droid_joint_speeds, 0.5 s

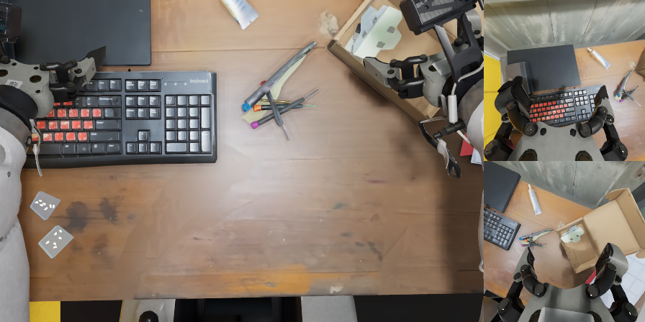R joints -78 -70 90 -121 -59 -12 79, 455 -211 207, 63 32 -71, 44 -90 -2, 121. L joints 90 -85 -94 -126 77 -8 -64, 450 240 207, 78 -14 -61, -16 -99 3, 121. Camera 290 -6 858, 1 1 -100, 1 -100 -1

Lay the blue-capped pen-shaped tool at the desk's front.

[0.61, 0.51, -0.58, 0.34, 0.67, -0.06, 0.24, 0.03, 0.00, 0.00, 0.00, 0.00, 0.00, 0.00, 0.00, 0.00]
